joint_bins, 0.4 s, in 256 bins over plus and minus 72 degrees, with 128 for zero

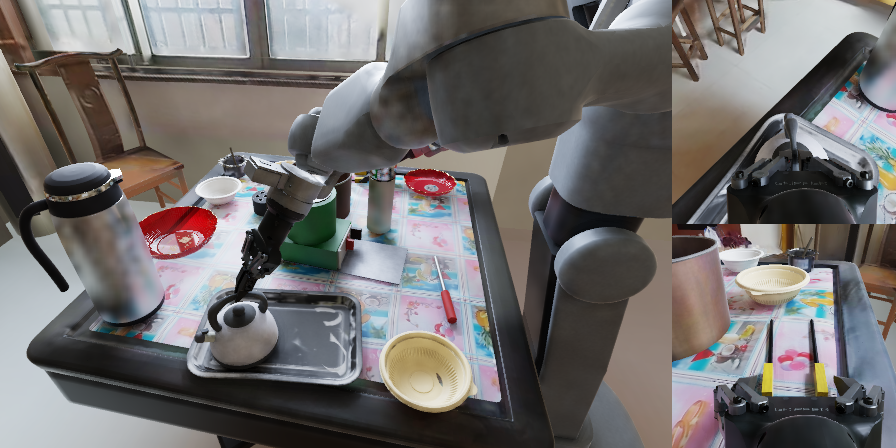R joints -9 19 -90 82 87 29 3, 496 -453 14, 84 16 -52, 18 -98 -1, 88. L joints 159 56 -91 -86 -152 -19 -68, 612 253 126, 43 38 -82, 65 -76 -1, 8. Camera 352 675 599, 16 -81 -57, -98 -20 0

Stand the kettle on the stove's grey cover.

131 110 140 156 120 103 141 92 114 127 124 115 126 136 119 0
